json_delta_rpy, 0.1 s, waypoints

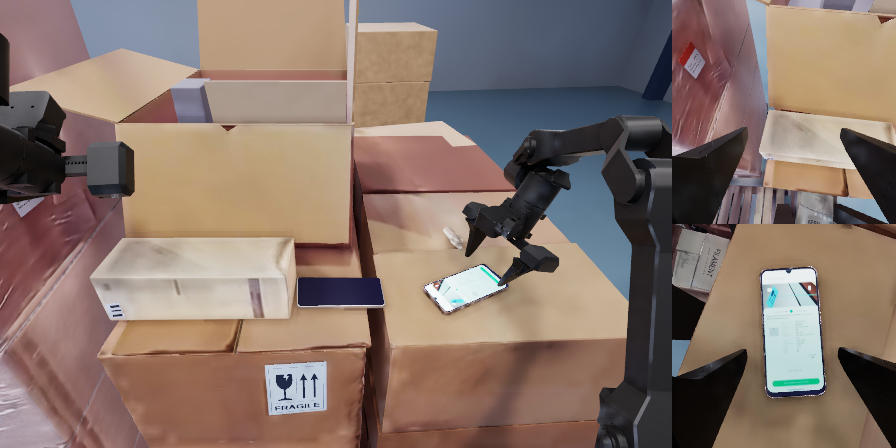R 376 -323 56, -7 39 -92, 96 28 5, 85. L 351 311 281, 76 0 -65, 0 -100 0, 86. Camera -125 28 514, 83 -10 -56, -13 -99 0

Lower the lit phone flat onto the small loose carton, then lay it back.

{"right": {"position": {"x": -16.1, "y": -1.5, "z": 48.2}, "rotation": {"roll": -1.7, "pitch": -0.5, "yaw": -10.0}, "grip": 1.00}, "left": {"position": {"x": 0.1, "y": 0.2, "z": 0.3}}}
